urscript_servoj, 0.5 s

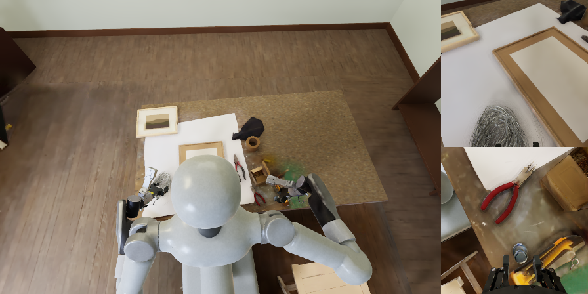R joints -58 59 37 -119 5 26 61, 232 -359 61, 15 30 -94, 91 -42 1, 34. L joints 32 23 -18 -130 0 50 -42, 325 256 97, 62 -32 -72, -46 -89 1, 46. Camera -167 -34 1355, 49 -3 -87, -8 -100 -1
servoj([-1.0129, 1.0359, 0.6382, -2.0745, 0.0807, 0.4561, 1.0679]) # right
rq_move(129) # right
servoj([0.5562, 0.3980, -0.3075, -2.2751, 0.0032, 0.8716, -0.7402]) # left
rq_move(85) # left

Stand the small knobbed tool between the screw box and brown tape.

servoj([-0.9756, 1.1274, 0.5119, -2.0035, 0.1084, 0.3666, 0.9945]) # right
rq_move(131) # right
rq_move(83) # left
